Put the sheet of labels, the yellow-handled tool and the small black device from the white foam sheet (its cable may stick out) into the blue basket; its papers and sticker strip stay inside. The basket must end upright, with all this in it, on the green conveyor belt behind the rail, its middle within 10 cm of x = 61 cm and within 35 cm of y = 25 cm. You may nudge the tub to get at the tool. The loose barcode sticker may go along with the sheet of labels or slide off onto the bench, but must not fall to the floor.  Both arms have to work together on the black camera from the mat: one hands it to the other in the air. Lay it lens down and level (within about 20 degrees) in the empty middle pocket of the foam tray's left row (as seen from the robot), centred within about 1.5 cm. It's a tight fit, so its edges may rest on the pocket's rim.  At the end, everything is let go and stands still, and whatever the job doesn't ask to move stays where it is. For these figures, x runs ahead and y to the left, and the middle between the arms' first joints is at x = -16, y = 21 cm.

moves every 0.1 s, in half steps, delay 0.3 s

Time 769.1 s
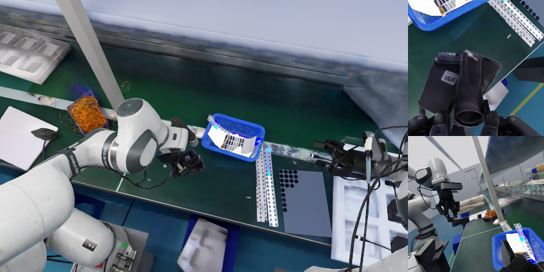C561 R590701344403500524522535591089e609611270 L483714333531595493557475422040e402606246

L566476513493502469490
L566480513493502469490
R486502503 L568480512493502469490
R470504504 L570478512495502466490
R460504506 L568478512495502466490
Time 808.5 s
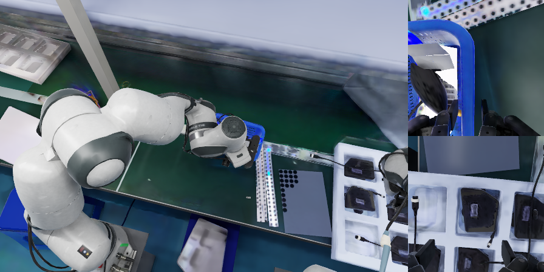C561 R655723313500600500519500598089e589599231 L527752364506598520467521408036e442612311

L500500498500500500467
L500504498500500500476
L500504498500500500484
L500504498500500500484
L500504498500500500484
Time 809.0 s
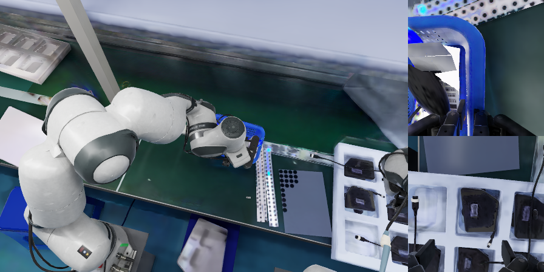C561 R655723313500600500519500598089e589599231 L527754365507598519467521408016e444614312

L500504498
L500504498
L500504498
L500486500
L500470502
L502460520
L505462542
L509482561
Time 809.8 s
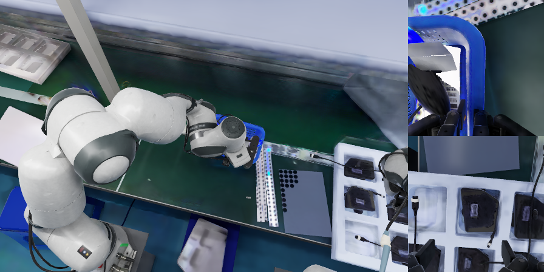C561 R655723313500600500519500598089e589599231 L527753365507598519467520408016e443614313

L514496567
L515500572
L513496573
L513494571
L513494571
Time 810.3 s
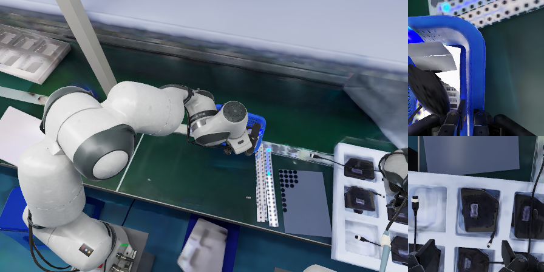C561 R655723313500600500519500598089e589599231 L528748377507598519467520408016e442615315

L513496573
L511496573
L513496571
L513494571
L510494545
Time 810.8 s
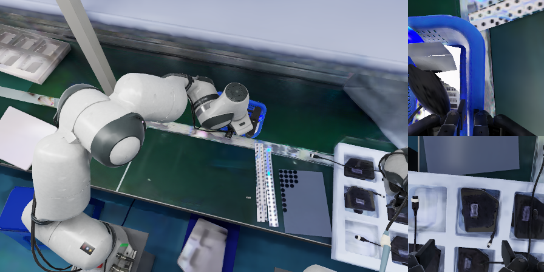C561 R655723313500600500519500598089e589599231 L531748394507598519467520408016e445621323

L508500539
L508504537
L510504549
L507500531
L506502519
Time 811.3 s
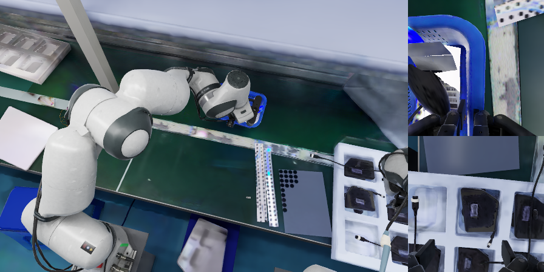C561 R655723313500600500519500598089e589599231 L533749407507598519467520408016e447627329

L504504520
L505508525
L507506521
L506500517
L504500518
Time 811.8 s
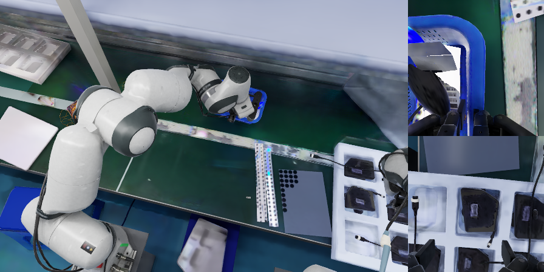C561 R655723313500600500519500598089e589599231 L534752413507598519467520408016e448632333

L504502520
L504504518
L504498511
L502494508
L501492506
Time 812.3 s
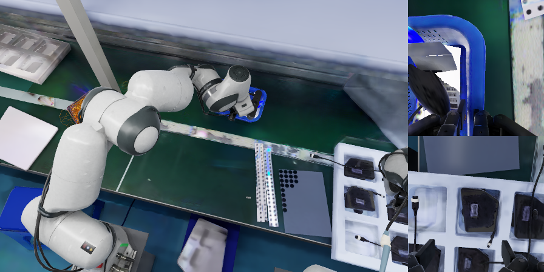C561 R655723313500600500519500598089e589599231 L535754416507598519467520408016e449636335

L499494506
L499494506
L501496504
hold
hold
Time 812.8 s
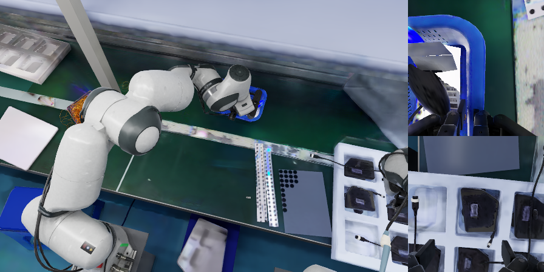C561 R655723313500600500519500598089e589599231 L535754417507598519467520408016e450637335

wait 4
L500504500
L500510500
L500516500
L500518502
L500514502
L502510502
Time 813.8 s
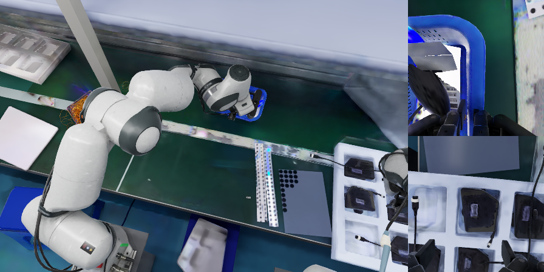C561 R655723313500600500519500598089e589599231 L535755417506598519467520408016e450637335

L502512502
L500500500
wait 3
L500500500500500500527
L500498500500500500527
L500498500500500500526
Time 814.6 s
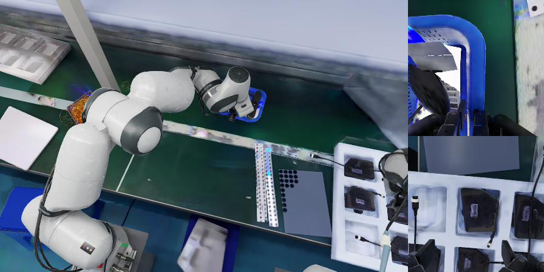C561 R655723313500600500519500598089e589599231 L535756418507598519467520408016e450638336

L498502498498500500517
L498504498498500500508
hold
hold
hold
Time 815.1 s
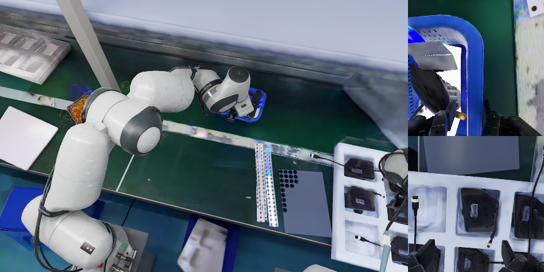C561 R655723313500600500519500598089e589599231 L535756418507598519467520408042e450637335

hold
hold
hold
L499478496508500498500
L498456492515500495500
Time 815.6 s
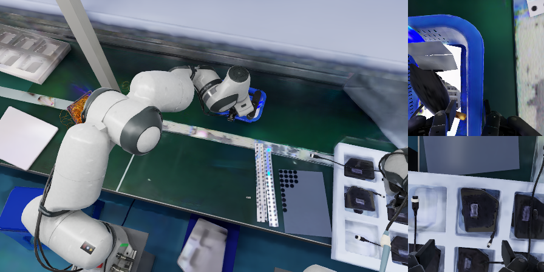C561 R655723313500600500519500598089e589599231 L535756418507598519467520408042e450637335

L492446479519500494500
L486454472517500494500
L484478454511498496500
L481490439508498498500
L475490432508500498500
L473482438508500498500
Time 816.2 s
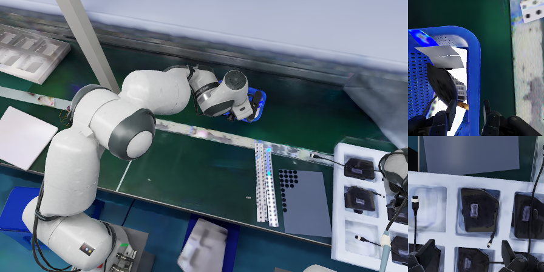C561 R655723313500600500519500598089e589599231 L534746413511595530468532411042e447627328

L465478442
L466476444
L467474450
L469478460
L475484469
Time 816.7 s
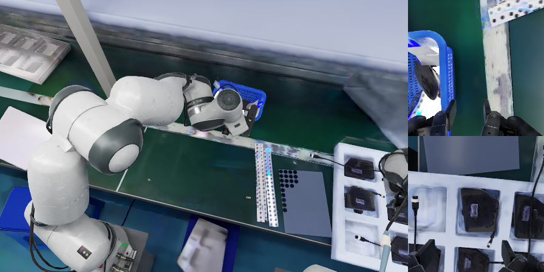C561 R655723313500600500519500598089e589599231 L528742397512593534468536412042e444616317

L486492483
L490492484
L490490484
L488488480
L488490484
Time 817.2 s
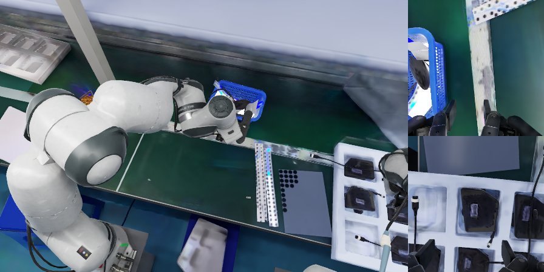C561 R655723313500600500519500598089e589599231 L522738389512593535468537413042e439610309

L491494486
L491494488
L491492488
L491492486
L494496489
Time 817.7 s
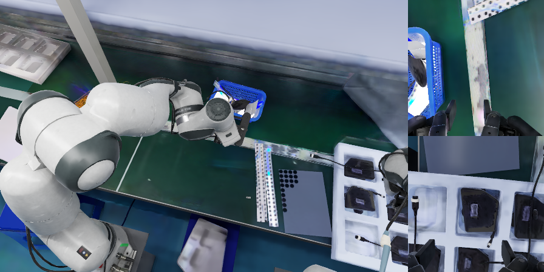C561 R655723313500600500519500598089e589599231 L520736385512593535468537413042e437608307

L497498497
hold
hold
hold
hold
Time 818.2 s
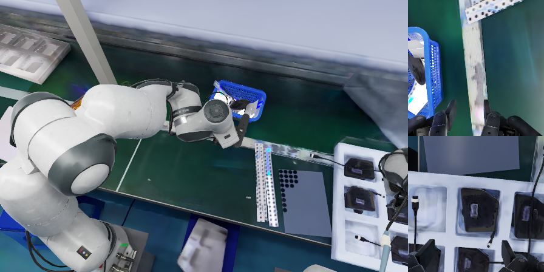C561 R655723313500600500519500598089e589599231 L519735383512593535468537413042e435607305

hold
hold
hold
hold
hold
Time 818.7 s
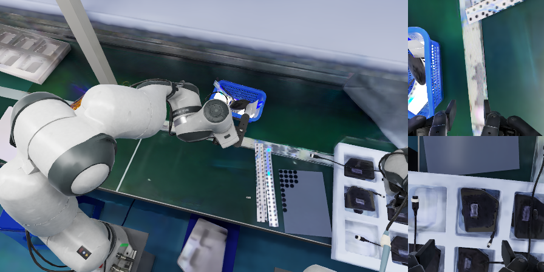C561 R655723313500600500519500598089e589599231 L519735384512593535468537413042e435607305

hold
hold
hold
hold
hold
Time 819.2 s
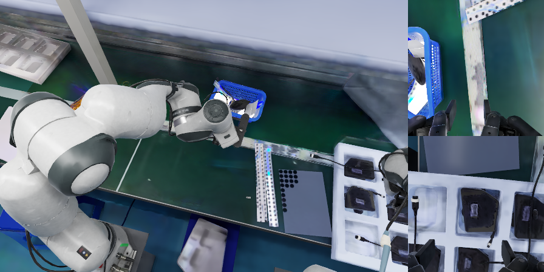C561 R655723313500600500519500598089e589599231 L519735383512593535469537413042e435607305

done
